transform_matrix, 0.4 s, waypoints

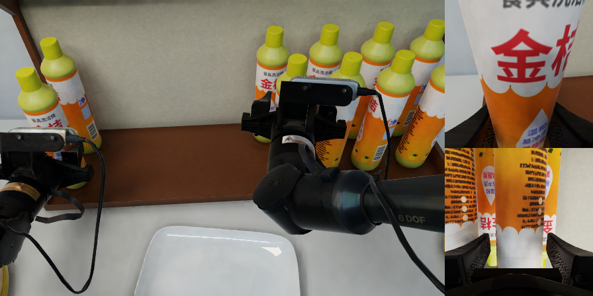R 475 -76 178, 97 -17 -17, 17 99 -1, 67. L 456 302 97, 96 -5 -29, -5 -100 0, 43. Camera 22 32 550, 69 0 -72, -1 -100 -1
right matrix: -0.168 0.166 0.972 0.475 0.016 0.986 -0.165 -0.076 -0.986 -0.013 -0.168 0.178; gripper: 0.067
left matrix: 0.287 -0.053 0.956 0.456 -0.012 -0.999 -0.052 0.302 0.958 0.003 -0.287 0.097; gripper: 0.043

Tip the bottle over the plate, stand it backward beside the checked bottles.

right matrix: -0.153 0.161 0.975 0.410 0.019 0.987 -0.160 -0.065 -0.988 -0.006 -0.154 0.192; gripper: 0.068
left matrix: 0.291 -0.060 0.955 0.435 -0.021 -0.998 -0.056 0.300 0.957 -0.004 -0.292 0.131; gripper: 0.000
